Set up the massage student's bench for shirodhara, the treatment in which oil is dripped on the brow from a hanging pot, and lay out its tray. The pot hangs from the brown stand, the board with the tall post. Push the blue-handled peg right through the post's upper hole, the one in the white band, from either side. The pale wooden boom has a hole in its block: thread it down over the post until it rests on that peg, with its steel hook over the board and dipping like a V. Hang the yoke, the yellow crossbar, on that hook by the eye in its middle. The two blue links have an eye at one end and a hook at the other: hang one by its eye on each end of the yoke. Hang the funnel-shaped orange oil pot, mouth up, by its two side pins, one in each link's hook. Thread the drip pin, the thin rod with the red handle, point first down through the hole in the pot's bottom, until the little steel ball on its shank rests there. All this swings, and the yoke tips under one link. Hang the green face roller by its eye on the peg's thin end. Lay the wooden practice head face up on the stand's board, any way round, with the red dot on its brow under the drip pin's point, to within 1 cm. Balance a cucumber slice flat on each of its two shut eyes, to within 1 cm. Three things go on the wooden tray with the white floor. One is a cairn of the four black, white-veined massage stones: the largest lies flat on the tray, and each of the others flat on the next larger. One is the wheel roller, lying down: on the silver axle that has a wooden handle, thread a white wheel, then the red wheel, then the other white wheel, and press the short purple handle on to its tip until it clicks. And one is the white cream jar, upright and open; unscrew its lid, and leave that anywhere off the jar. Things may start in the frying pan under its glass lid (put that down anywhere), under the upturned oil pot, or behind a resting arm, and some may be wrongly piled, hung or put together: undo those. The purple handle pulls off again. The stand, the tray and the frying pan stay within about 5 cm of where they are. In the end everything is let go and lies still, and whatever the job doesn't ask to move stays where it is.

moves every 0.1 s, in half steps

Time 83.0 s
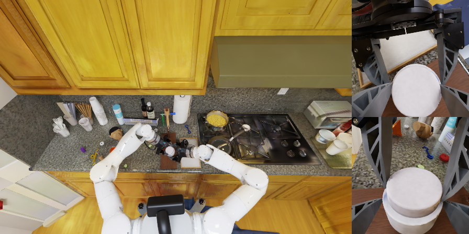C547 R491752398422553533523474594077e602689318 L492746396552585498456525414058e408693331

R490504503499500503460
R496502502499500503460
R498500501498500501460
R498500501498500501460
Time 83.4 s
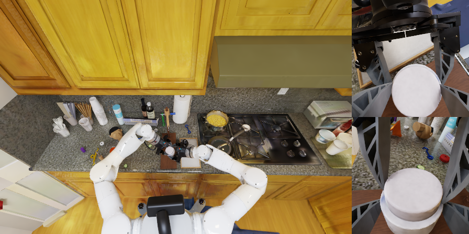C547 R490752398421552533523475594068e601689319 L492746395552585498456525414058e408694331

R498500501500500500460
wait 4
L500500500497484495490
L500500500495468491490
L497498499495462491490
